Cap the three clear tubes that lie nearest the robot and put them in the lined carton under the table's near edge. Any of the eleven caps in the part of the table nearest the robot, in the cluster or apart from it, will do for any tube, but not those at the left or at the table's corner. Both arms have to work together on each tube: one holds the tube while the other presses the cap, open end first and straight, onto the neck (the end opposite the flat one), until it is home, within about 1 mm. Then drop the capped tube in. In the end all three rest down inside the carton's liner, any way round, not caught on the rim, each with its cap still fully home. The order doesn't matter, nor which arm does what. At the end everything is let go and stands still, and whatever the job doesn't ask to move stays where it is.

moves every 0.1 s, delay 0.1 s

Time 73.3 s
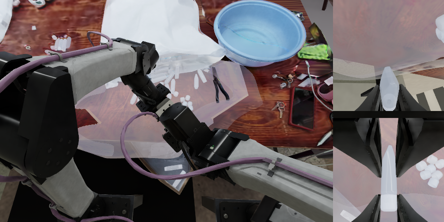C565 R501624298473578557575479563017 L496625304548583471574480564016

R498499504 L503499496
R498499503 L503499495497501499490
R498499503 L503499495497501499490
R500499500 L503499495497501499490
R501499498 L502499495
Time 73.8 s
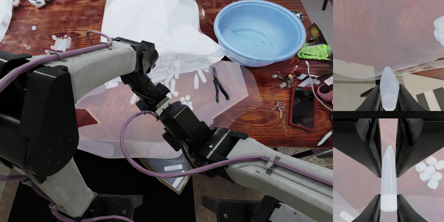C565 R501624298473578557575479563017 L497625305547583470574480564016

R502498497 L502499495
R502499497 L502499495
R502499497 L502499495
R502499497 L502500495
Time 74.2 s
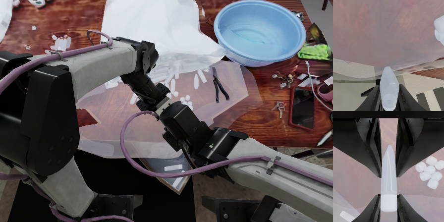C565 R501623298473578557575479563017 L497625305547583470575480564016

R502499497 L502500496
R501499498 L502499496
R501499498 L501500496
L500500497
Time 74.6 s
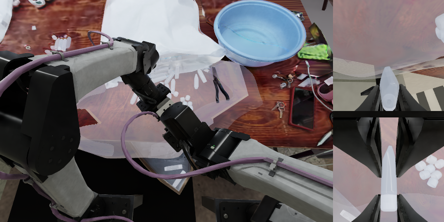C565 R502623298473578557575479563017 L497625304548582469575480564016

L500500498
hold
hold
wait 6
R500500501501501500519
